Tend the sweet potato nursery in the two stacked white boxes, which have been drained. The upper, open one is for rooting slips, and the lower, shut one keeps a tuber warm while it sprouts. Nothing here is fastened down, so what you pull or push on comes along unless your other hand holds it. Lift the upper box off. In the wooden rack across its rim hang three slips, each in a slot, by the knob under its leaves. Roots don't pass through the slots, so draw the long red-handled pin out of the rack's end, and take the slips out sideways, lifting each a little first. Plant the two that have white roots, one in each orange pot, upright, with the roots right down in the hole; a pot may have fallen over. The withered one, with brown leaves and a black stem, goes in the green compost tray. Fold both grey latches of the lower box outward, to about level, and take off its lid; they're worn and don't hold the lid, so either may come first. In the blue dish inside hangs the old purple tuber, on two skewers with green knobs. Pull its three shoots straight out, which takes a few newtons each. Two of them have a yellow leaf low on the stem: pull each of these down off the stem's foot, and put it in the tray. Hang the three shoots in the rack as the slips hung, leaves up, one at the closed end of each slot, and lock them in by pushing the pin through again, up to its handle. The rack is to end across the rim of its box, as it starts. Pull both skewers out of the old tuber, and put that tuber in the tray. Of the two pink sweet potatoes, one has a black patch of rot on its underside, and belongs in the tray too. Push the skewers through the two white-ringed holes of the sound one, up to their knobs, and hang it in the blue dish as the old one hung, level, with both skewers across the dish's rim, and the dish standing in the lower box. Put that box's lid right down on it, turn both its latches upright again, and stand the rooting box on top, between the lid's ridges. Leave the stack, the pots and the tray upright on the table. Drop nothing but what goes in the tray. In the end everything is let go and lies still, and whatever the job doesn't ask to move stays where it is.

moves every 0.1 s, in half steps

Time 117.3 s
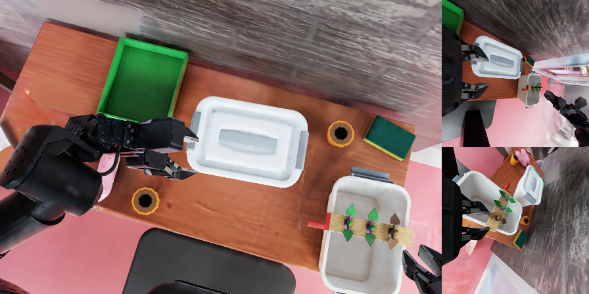C580 R596719234473574561596515524031e578657127 L490702280567574494491500400054e396676229

R512502508508452499511 L618528434499510496491
R513500512510454498508 L619528436499508496493
R516498513510454498510 L617530437500508496490
R516498515510454498507 L617530437500508496493
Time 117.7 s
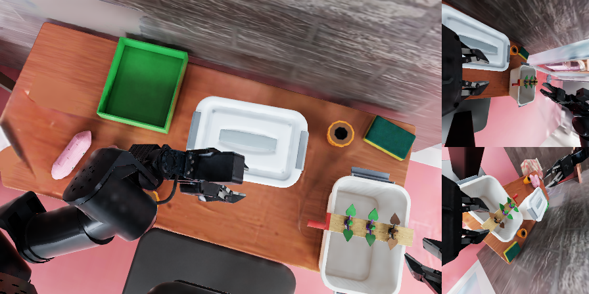C580 R597719236450569552579512559045e592653133 L516709267568573491486501401042e413684233

R515496518510454498510 L615530436499508496491e581526512
R515496518510454498507 L617530435499508496494e585522509
R516496520512452498510 L613530438499508498500
R518496519512452498507 L615532437499508498500
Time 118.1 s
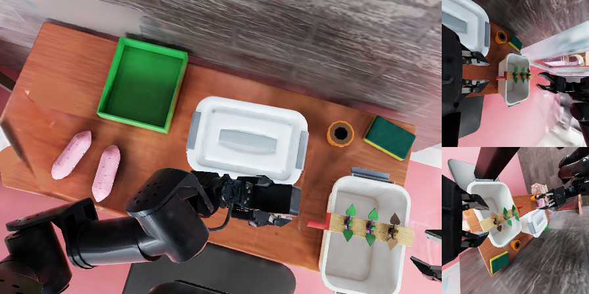C580 R599719237434566537554507584055e602653144 L538716255569571488482500402035e428688233

R519494521512450498500 L591524451499506498500
R517492522512448498500 L566516465
R517492522510458498500 L533506485
R515492522508470499500 L512498493
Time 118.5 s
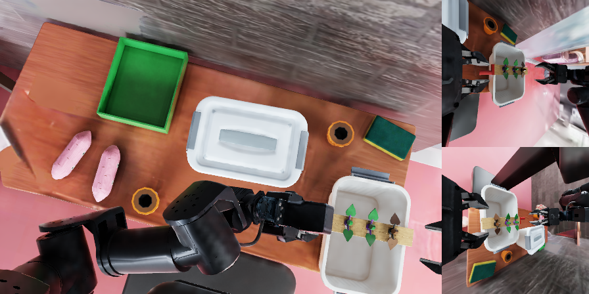C580 R601718239425564517524502597058e608655157 L549719249569571486480500402035e438690232

R509494518504486499500 L503496501e496496512
R505494513 L503498501e496496512
R502496506 L501498504
R501496504
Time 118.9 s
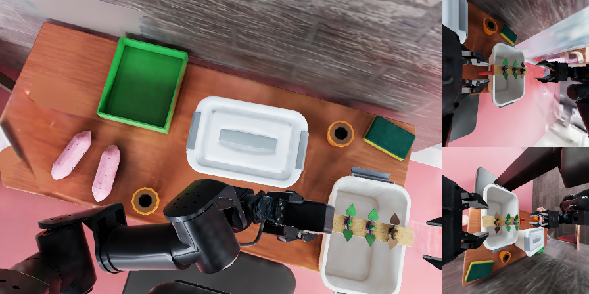C580 R602718240425564515520501598058e609656161 L549719249569571486480500402035e438689233

R501496504
R501496504
R501496504
R501496504
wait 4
R490524502 L506512498
R480548503 L513524495
R470552505 L512532493
